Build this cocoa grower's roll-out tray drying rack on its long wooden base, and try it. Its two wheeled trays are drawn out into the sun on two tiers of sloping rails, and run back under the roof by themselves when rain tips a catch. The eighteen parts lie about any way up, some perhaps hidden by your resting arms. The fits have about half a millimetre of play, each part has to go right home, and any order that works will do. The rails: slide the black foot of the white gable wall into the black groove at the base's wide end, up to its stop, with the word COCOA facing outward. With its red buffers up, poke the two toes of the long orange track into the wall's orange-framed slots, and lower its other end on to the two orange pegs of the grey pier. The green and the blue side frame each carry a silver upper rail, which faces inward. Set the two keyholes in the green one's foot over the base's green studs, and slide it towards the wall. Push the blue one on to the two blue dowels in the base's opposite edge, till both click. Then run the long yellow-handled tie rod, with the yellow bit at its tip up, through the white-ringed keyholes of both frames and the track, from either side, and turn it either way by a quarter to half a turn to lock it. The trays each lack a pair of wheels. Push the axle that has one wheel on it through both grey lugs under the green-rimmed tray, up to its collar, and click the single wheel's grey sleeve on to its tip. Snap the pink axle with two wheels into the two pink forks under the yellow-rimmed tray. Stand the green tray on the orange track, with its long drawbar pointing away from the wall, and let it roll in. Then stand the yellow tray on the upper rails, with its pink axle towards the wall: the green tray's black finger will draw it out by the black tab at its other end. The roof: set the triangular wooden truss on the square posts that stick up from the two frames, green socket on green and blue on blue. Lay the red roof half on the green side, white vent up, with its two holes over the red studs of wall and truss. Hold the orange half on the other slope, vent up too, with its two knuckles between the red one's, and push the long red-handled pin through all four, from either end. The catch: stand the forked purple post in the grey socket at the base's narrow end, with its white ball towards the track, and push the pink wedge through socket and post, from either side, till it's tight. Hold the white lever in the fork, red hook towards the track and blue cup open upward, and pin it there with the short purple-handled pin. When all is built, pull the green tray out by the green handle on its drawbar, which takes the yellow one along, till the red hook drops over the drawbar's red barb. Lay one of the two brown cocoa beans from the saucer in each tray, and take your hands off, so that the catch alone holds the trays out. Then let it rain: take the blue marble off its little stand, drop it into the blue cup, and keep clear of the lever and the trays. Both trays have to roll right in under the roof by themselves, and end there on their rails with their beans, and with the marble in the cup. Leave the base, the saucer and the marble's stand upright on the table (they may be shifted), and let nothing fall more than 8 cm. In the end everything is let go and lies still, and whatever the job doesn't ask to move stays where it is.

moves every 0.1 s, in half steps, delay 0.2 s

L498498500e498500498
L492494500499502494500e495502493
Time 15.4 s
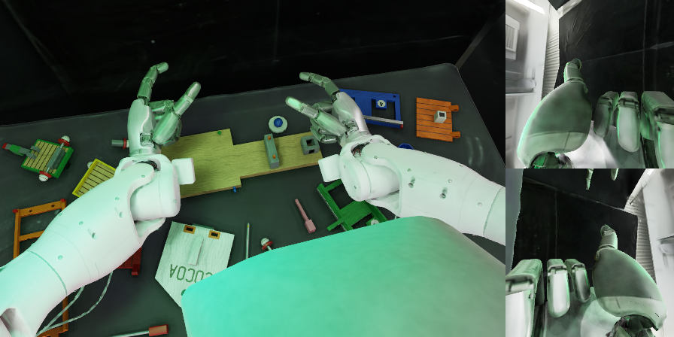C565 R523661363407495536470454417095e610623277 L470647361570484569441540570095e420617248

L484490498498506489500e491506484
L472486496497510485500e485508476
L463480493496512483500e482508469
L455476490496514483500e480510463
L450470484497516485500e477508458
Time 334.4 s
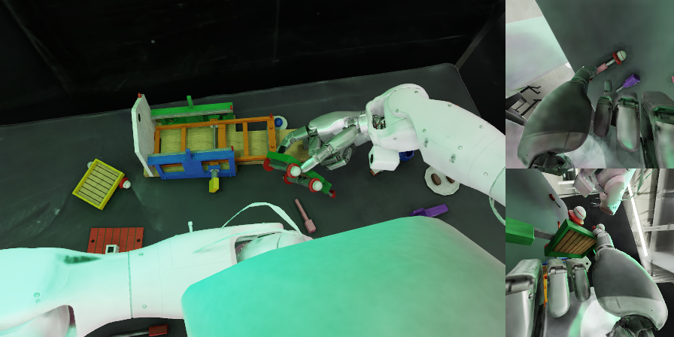C565 R522664327433510427545427449068e607618281 L525691275480597488583523550030e434617260

R518496512505500495490
R517498514510500494490
R519498517514500491490
R520498521515502489490e511472505
R520498521515502489490e511470507
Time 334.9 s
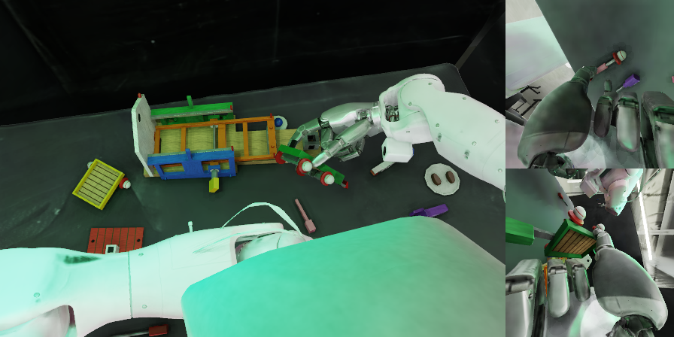C565 R528663331433520428541429442068e610615281 L525691275480597488583523550030e434617260

R519498523517502488490
R515500522520502486490
R514500522520502486490
R511502525522502485490
R508504528524502483490
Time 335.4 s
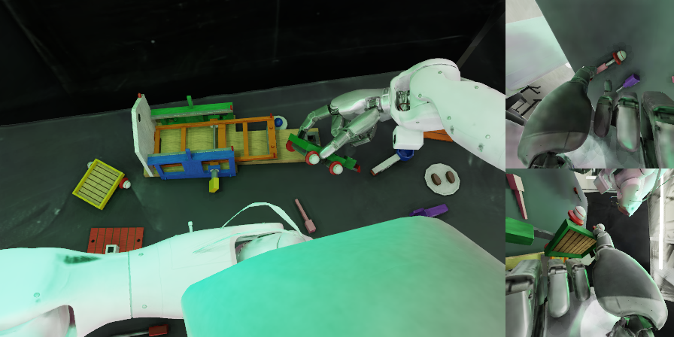C565 R533663336435538434532435431068e613609282 L525691275480597488583523550030e434617260

R506502520517502488490
R502504519518502486490
R499508524525502481490
R498502518517502488490
R496504518517502488490
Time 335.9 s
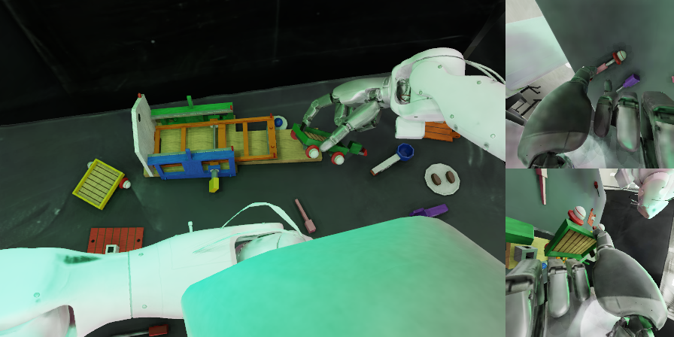C565 R534664343443562446521448417068e614606282 L525691275480597488583523550030e434617260

R491508522524502483490
R490504516517500488490
R489506514515500489490
R483510519520502486490
R482508516520502486490
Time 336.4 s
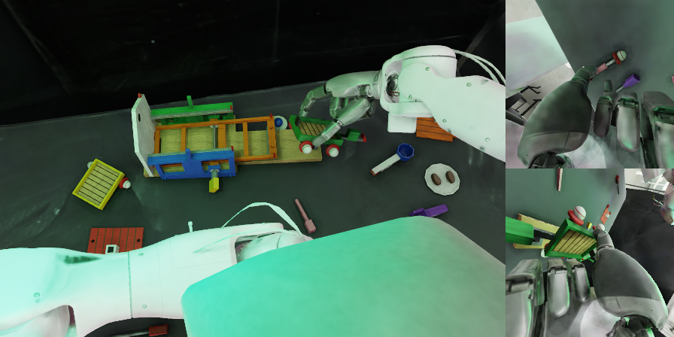C565 R532665347450575457515458410068e613605283 L525691275480597488583523550030e434617260

R480506514517502488490
R478508514517502488490
R476510513519500488490
R484506509512500491490
R482506506510500492490
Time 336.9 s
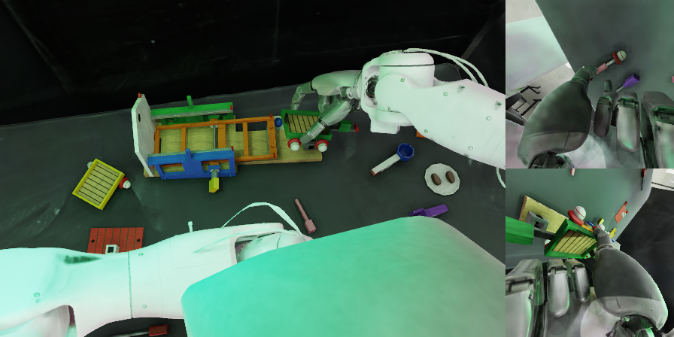C565 R527667352460588473509475404068e610604285 L525691275480597488583523550030e434617260

R477508509512500491490
R473508508514502491490
R473508510514502491490
R480506506510500494490
R481506504508500494490
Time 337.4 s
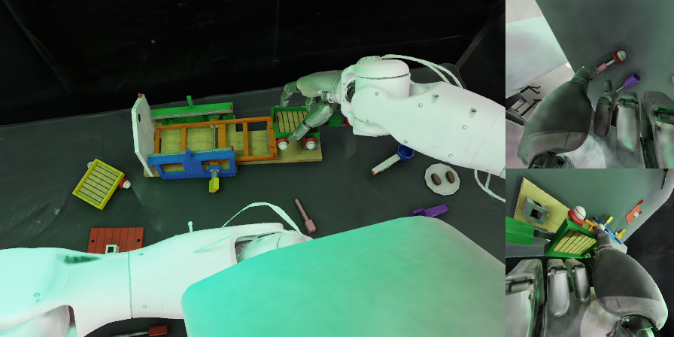C565 R522669354466593482507484402068e606605287 L525691275480597488583523550030e434617260

R476508505508502494490
R470508503510500494490
R473508502510500494490e475490513
R473508502510500494490e473490512
R472506506510500494490
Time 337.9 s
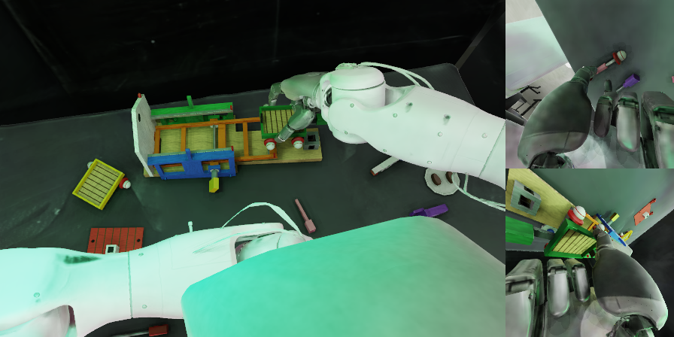C565 R515671354472595490506491401068e601605289 L525691275480597488583523550030e434617260

R479506503507500495490
R482506500505500497490
R480506499
R478506499503502497490
R482506500
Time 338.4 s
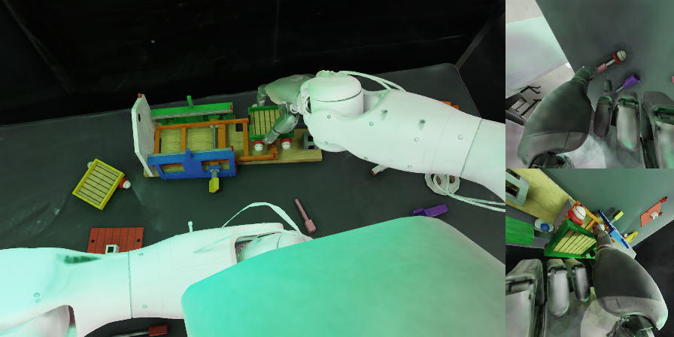C565 R510672355476597496506497400068e596604291 L525691275480597488583523550030e434617260

R484506498502500498490
R486506499e484488507
R486504499502500498490e484484507
R487500501
R489502502
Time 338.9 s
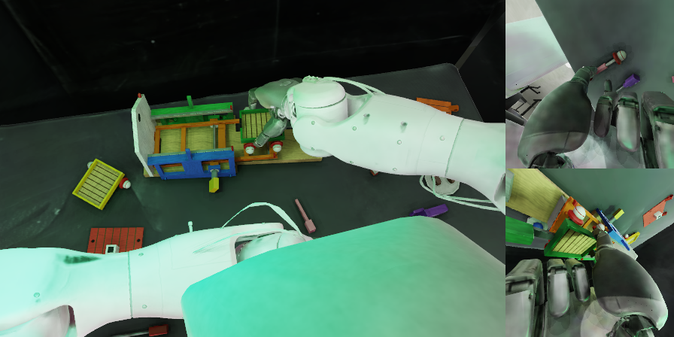C565 R505674355478597498505499400068e591604292 L525691275480597488583523550030e434617260

R490502500502500498490
R492502498
R496504499
R498508502
R496508501e491488504
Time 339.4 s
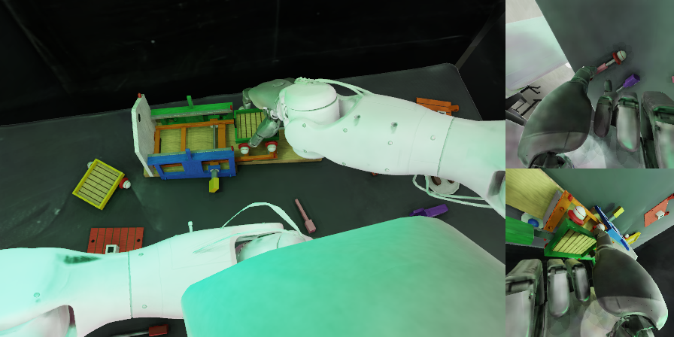C565 R503674355479598499505500400068e589603293 L525691275480597488583523550030e434617260

R496506499e490484506
R496502501
R496506499
R496508499
R496508499
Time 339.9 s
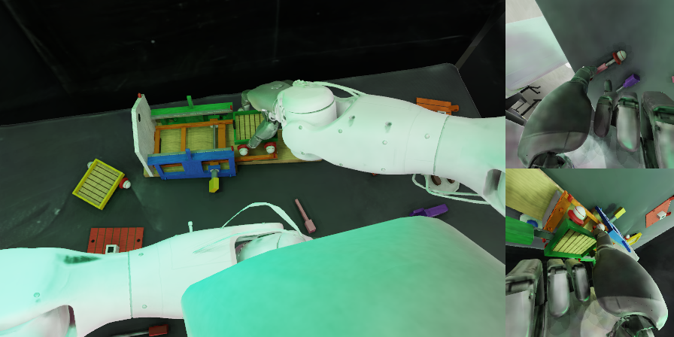C565 R502676355479598499505500400068e587602294 L525691275480597488583523550030e434617260

R496506499
R496506499e489488504
R496508501e489486504
R495502503
hold
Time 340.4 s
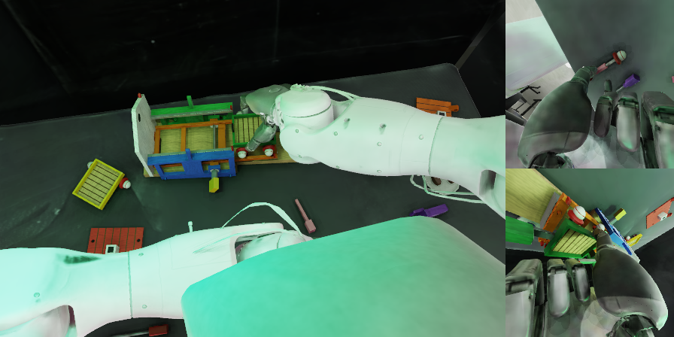C565 R501678354479598499505500400068e585602294 L525691275480597488583523550030e434617260

hold
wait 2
R502504500500502498490
R502506500
R502506500503502497490
R500504502
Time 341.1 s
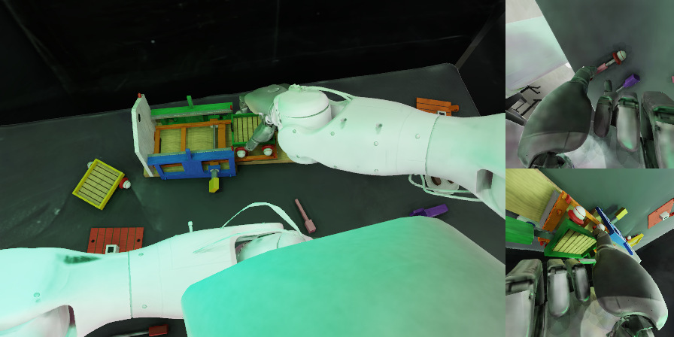C565 R501679355479598500504501400068e584601294 L525691275480597488583523550030e434617260

R500506500
R500508500e491486504
R500508500e489484504
hold
R500504500
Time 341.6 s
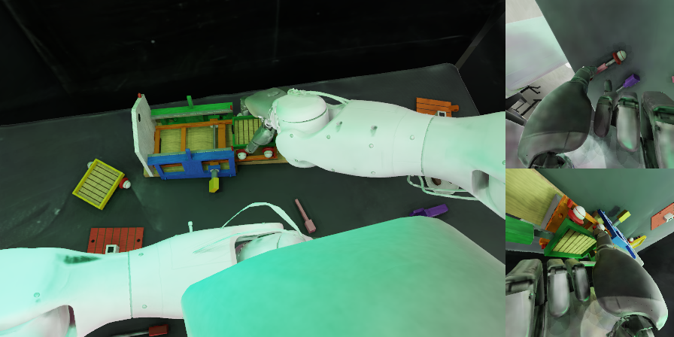C565 R501681355481598501503501400068e583601295 L525691275480597488583523550030e434617260

R500506500
R500508500
R500508500
R500504500e491488502
Re491486502
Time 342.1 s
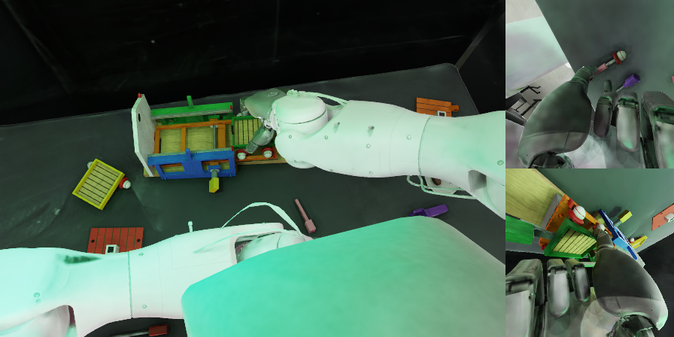C565 R501682355481598501503502400068e581600295 L525691275480597488583523550030e434617260

hold
hold
hold
hold
hold
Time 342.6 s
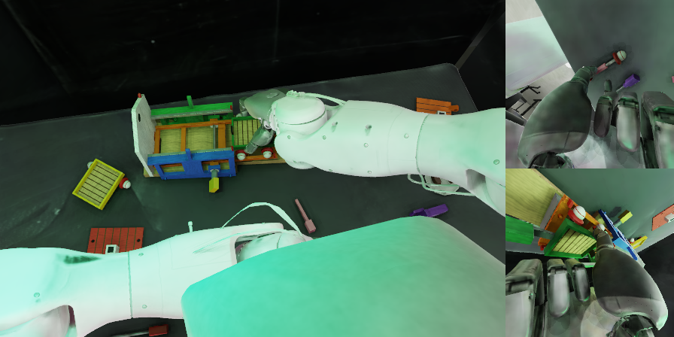C565 R501682355480598501504502400068e580599295 L525691275480597488583523550030e434617260

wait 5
R500500500500500500514
R500500500500500500506
hold
hold
hold
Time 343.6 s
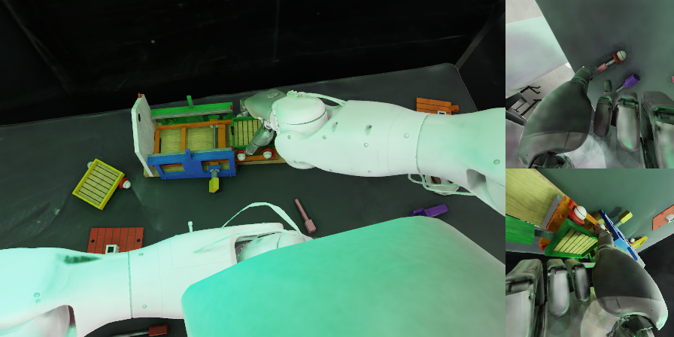C565 R501682355481598501503502400073e580599295 L525691275480597488583523550030e434617260

hold
hold
R500502498500500500511
R503504497500500500511
R505506497500500500506
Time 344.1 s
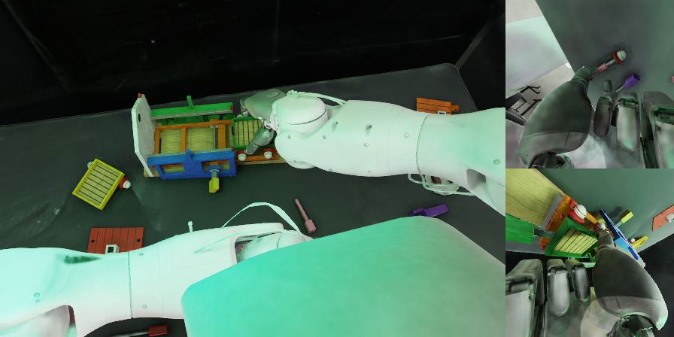C565 R501682355481598501503502400074e581599295 L525691275480597488583523550030e434617260

R504506499
hold
Re493490503
Re493490503
hold
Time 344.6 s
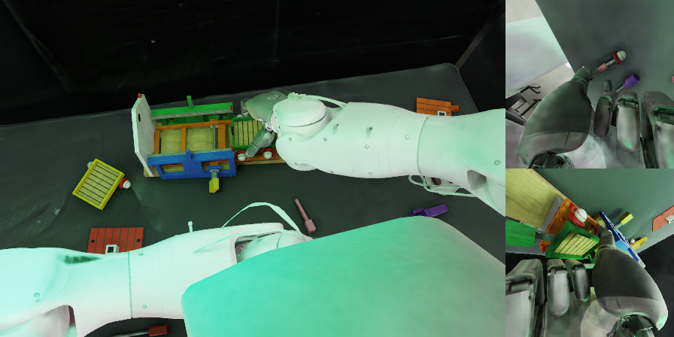C565 R502683354481598501503502400081e581599295 L525691275480597488583523550030e434617260

hold
hold
hold
hold
hold
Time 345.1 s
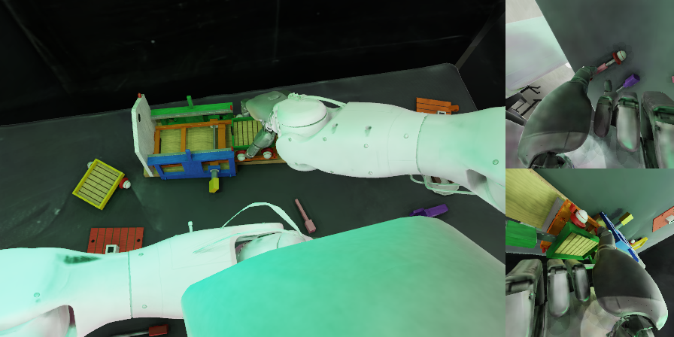C565 R502683354481598501503502400081e580598295 L525691275480597488583523550030e434617260

hold
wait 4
R501488504
R503476507
R504472509
R504474509
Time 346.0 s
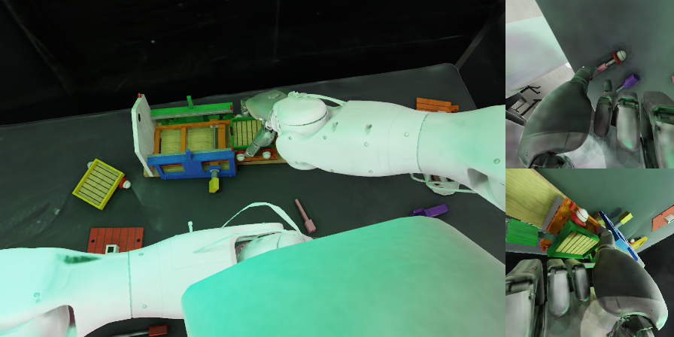C565 R502681355481598501504502400081e580597295 L525691275480597488583523550030e434617260

R504472509
R505472507e498466502
R505484505e496474501
R502494502
hold
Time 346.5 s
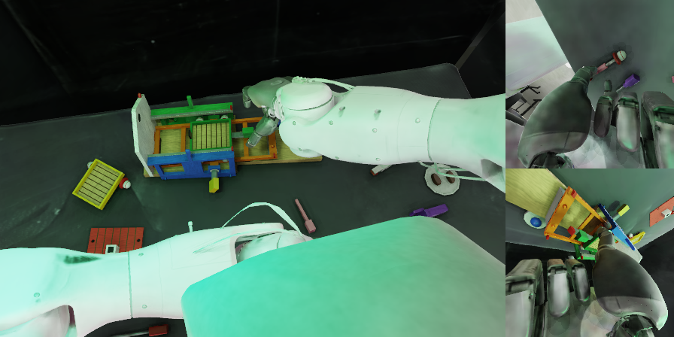C565 R503675357481598501503502400081e581592295 L525691275480597488583523550030e434617260

hold
hold
hold
hold
hold
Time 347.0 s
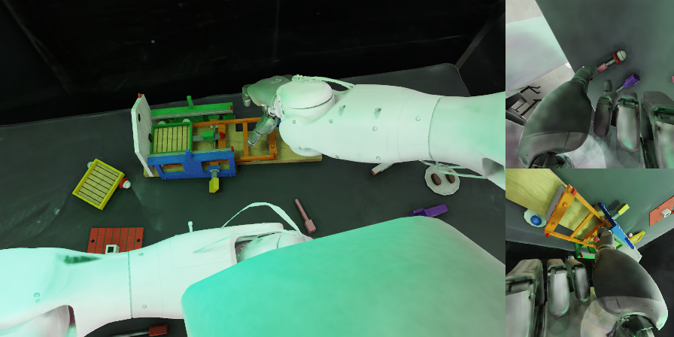C565 R503674357481598501504502400081e581591296 L525691275480597488583523550030e434617260

R503502497495502503500e506504499
R509508486485506511500e523514497
R521512472471510520500e547526492
R533508462460514530500e569536485
R544494461454518539500e588542475
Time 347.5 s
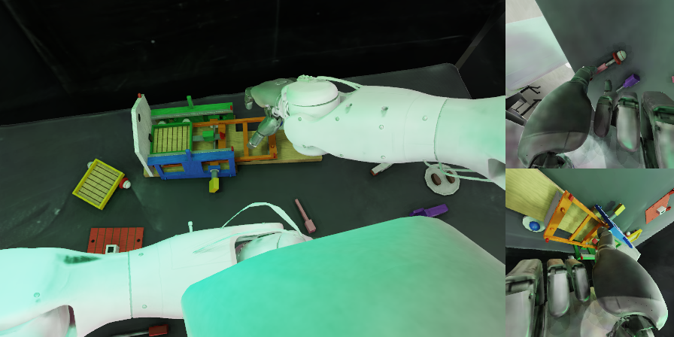C565 R504675355475597494501494400081e585593294 L525691275480597488583523550030e434617260

R555476465450522548500e599546461
R571452475453524555500e606542448
R591430488460524557500e609536435
R609410498468522558500e606526422
R625394502479522557500e600512414
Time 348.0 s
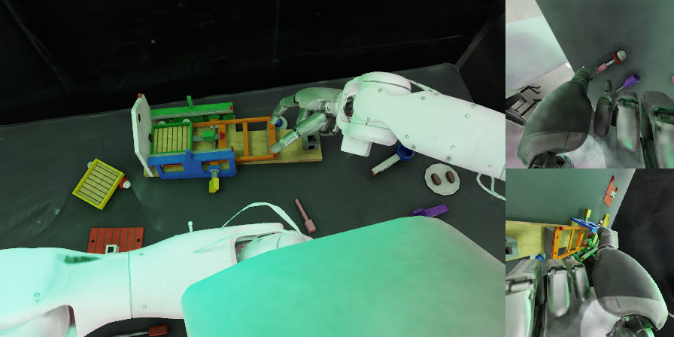C565 R518668346435568466496452412081e609603285 L525691275480597488583523550030e434617260

R633384504488522551500e590498412
R633382500496518544500e575488415
R623388493502514537500e561482422
R601402490504510528500e546478435
R574424488504506519500e532480452
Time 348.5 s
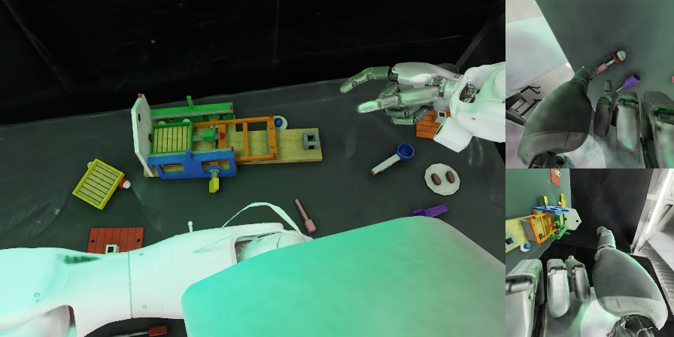C565 R550639346407524473508442419081e632604264 L525691275480597488583523550029e434617260

R543454491504504511500e517488471
R517484496e507494487
R502498498
hold
hold
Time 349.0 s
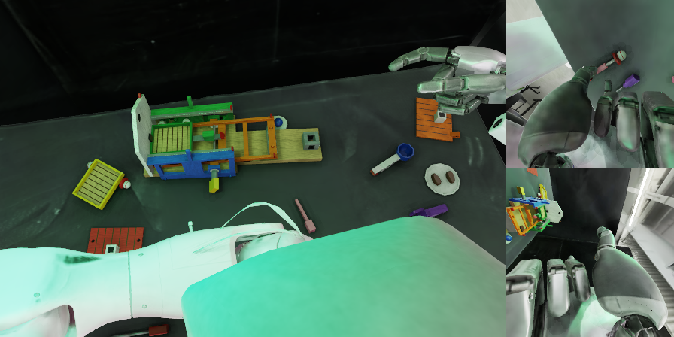C565 R564625344403513478511445417081e639601255 L525691275480597488583523550029e434617260

hold
L498508500
L498514500
L498516500
L498514500
L498512498
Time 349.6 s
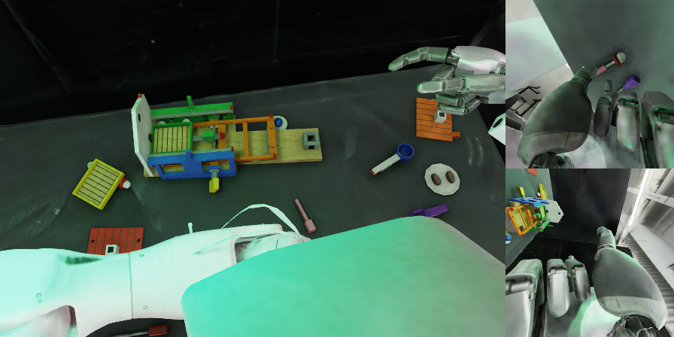C565 R564625344403513478512445417081e639601255 L525693275480597488583523550029e434617260

L498506498
L498506500e505492507
L498508500e505492507
L500508502
L500508500
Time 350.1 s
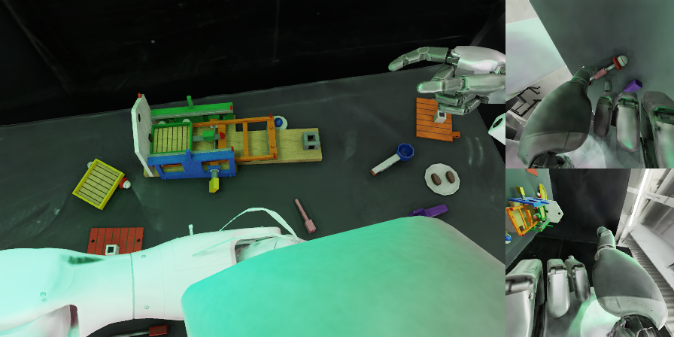C565 R564625344403513478512445417081e639601255 L524696274480597488583523550029e434617260

L498508500
L498508500498500500500
L498508500
L500508500
L500508500
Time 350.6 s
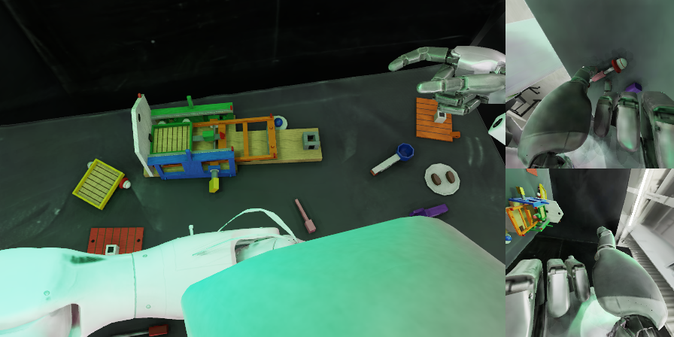C565 R564625344403513478512445417081e639601255 L524698275480597488583524550029e435618261

L500504498
L501504496500500500487
L501504496500500500487
L503506497500500500495e506494508
L503506497e506494508
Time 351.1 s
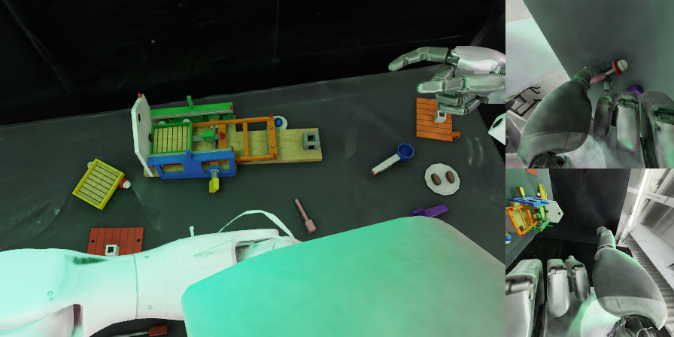C565 R564625344403513478512445417081e639601255 L524699274480597487583524550015e435618261

L502502498
L500500498500500500485
L500500498500500500485
L500500500500500500493
L500500500500500500493
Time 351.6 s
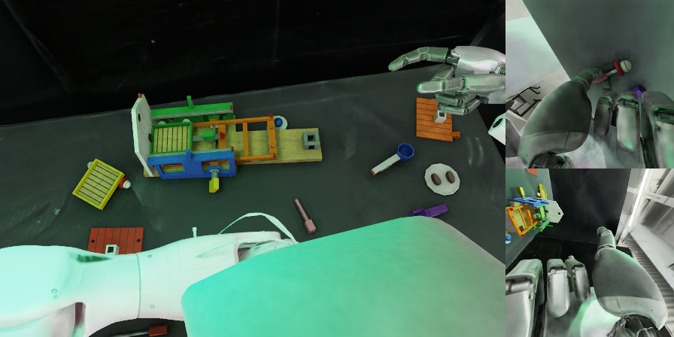C565 R564625344403513478512445417081e639601255 L525700273480597487583524550009e436618261

L500500500500500500493
hold
hold
hold
hold
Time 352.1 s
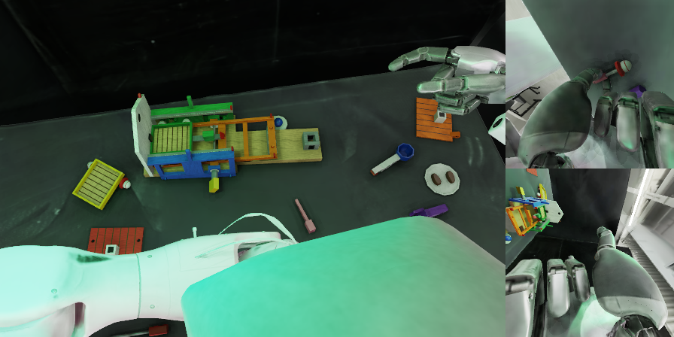C565 R564625344403513478512445417081e639601255 L525700273480597487583524550009e436617261

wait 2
L500488500
L500476500
L500482502
L500484502
L500476500
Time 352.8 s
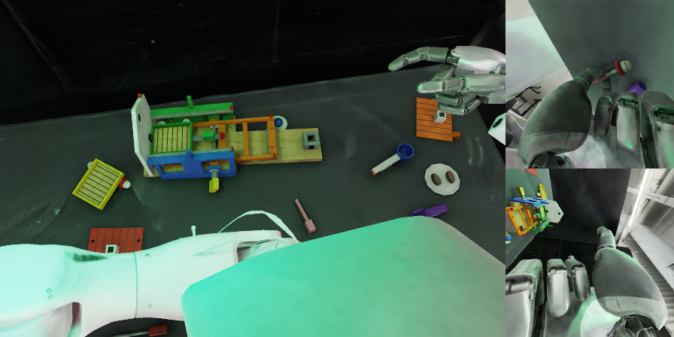C565 R564625344403513478512445417081e639601255 L525698273480597487583524550009e435616261

L500482502
L500492502
L500494502
L500494502
hold
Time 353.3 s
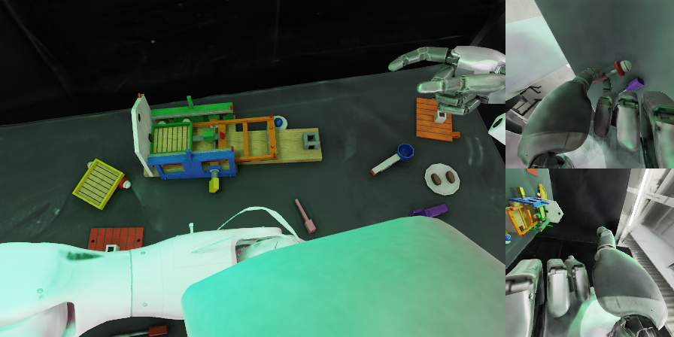C565 R564625344403513478512445417081e639601255 L525694273480597487583524550009e434615262

hold
hold
L485500513e494488501
L447496545500504498493e471458500
L402484580501506494493e448426492
L375468598504506491493e439412482
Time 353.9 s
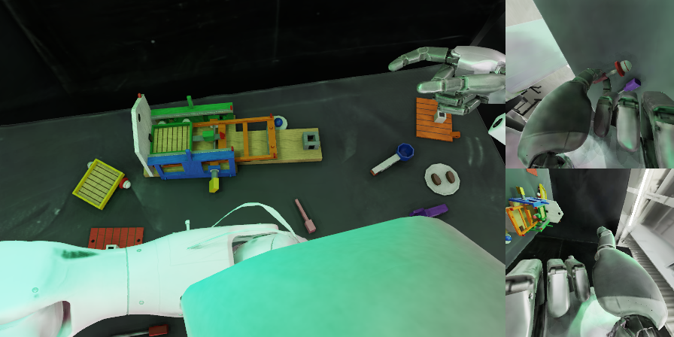C565 R564625344403513478512445417081e639601255 L522693276480597487584523549009e432612261

L377458589506508491493e444418475
L413466556505506495493e466446480
L464484523e486478491
L493498505
hold
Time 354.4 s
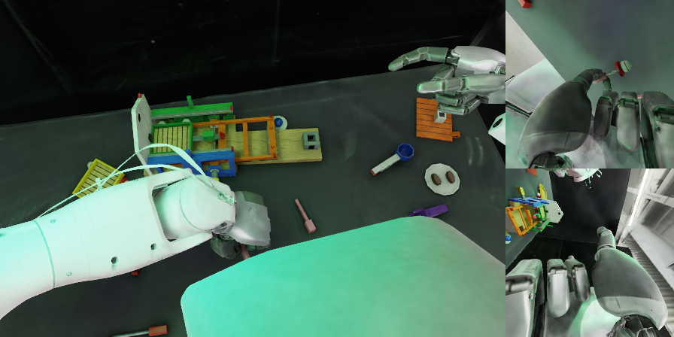C565 R564625344403513478512445417081e639601255 L497686294486599491588517545009e421595258

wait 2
L495508503e503498503
L480528516500504500493e510494510
L462544530502506498493e518490519
L448548537504506499493e520486519
L444540536506506499493e518486519
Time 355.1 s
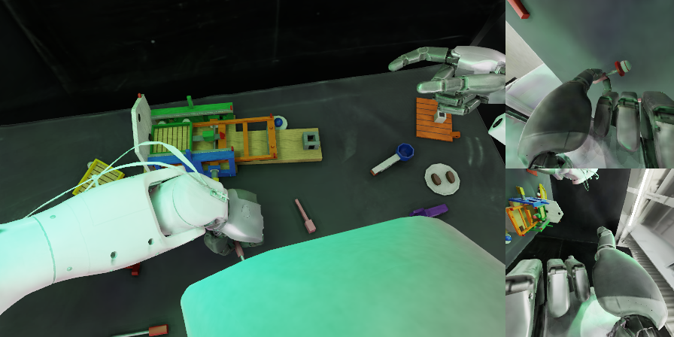C565 R564625344403513478512445417081e639601255 L493690297486599492589516544009e422594259

L461524526504506501493e514490511
L485508511e507496506
hold
hold
hold
